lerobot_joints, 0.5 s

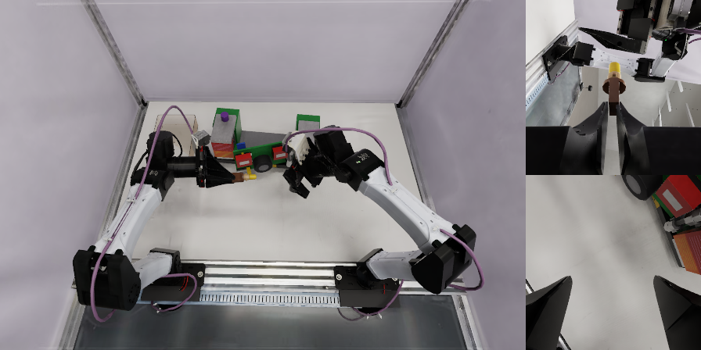R joints 36 75 70 -44 -16 -21, 251 -84 213, 36 60 -72, 88 -47 4, 88. L joints -6 64 48 -14 74 -65, 208 111 285, 14 -98 -15, 10 -13 99, 10. Camera -173 12 956, 50 1 -87, 2 -100 -1
{"right_j1.pos": 35.6, "right_j2.pos": 74.7, "right_j3.pos": 70.4, "right_j4.pos": -44.1, "right_j5.pos": -16.1, "right_j6.pos": -20.9, "right_grip.pos": 99, "left_j1.pos": -6.0, "left_j2.pos": 64.0, "left_j3.pos": 47.5, "left_j4.pos": -14.1, "left_j5.pos": 73.9, "left_j6.pos": -65.3, "left_grip.pos": 11}

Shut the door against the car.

{"right_j1.pos": 48.8, "right_j2.pos": 79.2, "right_j3.pos": 52.1, "right_j4.pos": -7.1, "right_j5.pos": 15.4, "right_j6.pos": -1.8, "right_grip.pos": 100, "left_j1.pos": 1.9, "left_j2.pos": 48.9, "left_j3.pos": 24.8, "left_j4.pos": 24.1, "left_j5.pos": 74.5, "left_j6.pos": -90.3, "left_grip.pos": 0}
